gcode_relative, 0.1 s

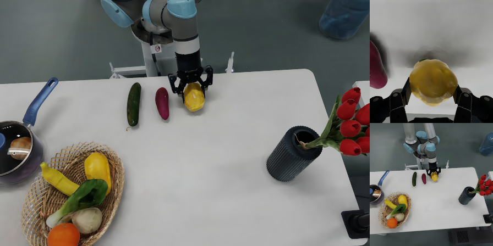R 300 274 37, 34 29 -89, -64 77 1, 66. Camera 796 459 858, -43 -19 -88, -41 91 1

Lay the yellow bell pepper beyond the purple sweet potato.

G91 G1 X0.0 Y0.0 Z0.0 A0.0 B0.0 C0.0 S32.2
